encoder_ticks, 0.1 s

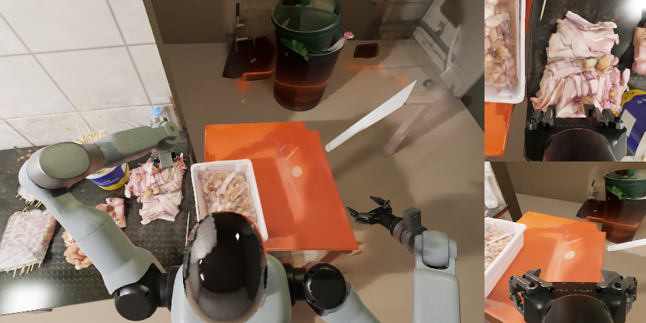R joints -143 47 111 121 55 -32 -50, 298 -459 237, 74 33 -59, 38 -92 -3, 102. L joints 111 60 -54 -101 -4 -22 53, 504 287 173, 16 22 -96, -28 94 17, 46. Camera -91 -23 1201, 51 -1 -86, -3 -100 0
420,2586,3306,3423,2670,1682,1483,102,3308,2727,1430,899,1999,1796,2656,46

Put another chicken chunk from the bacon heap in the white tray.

420,2586,3306,3423,2670,1682,1483,102,3293,2707,1447,896,2039,1766,2647,46
